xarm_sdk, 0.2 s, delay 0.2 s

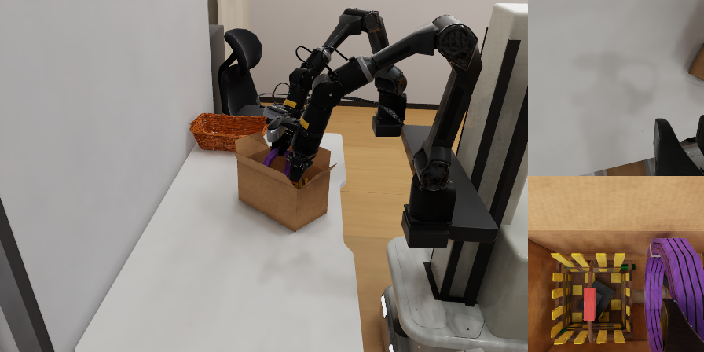R 358 28 191, 29 34 -89, 79 -62 2, 20. L 297 282 256, 25 -6 -97, -22 -98 0, 23. Camera 276 1183 758, 9 -87 -49, -99 -11 0
right.set_servo_cartesian([357.7, 27.6, 191.4, 178.8, -26.7, 52.3])
right.set_gripper_position(170)
left.set_servo_cartesian([297.1, 281.9, 256.3, 179.9, -14.8, -12.6])
left.set_gripper_position(195)

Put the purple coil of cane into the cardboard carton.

right.set_servo_cartesian([356.3, 26.1, 138.3, 179.1, -26.4, 51.8])
right.set_gripper_position(0)
left.set_servo_cartesian([297.1, 281.9, 256.6, 179.9, -14.8, -12.7])
left.set_gripper_position(200)
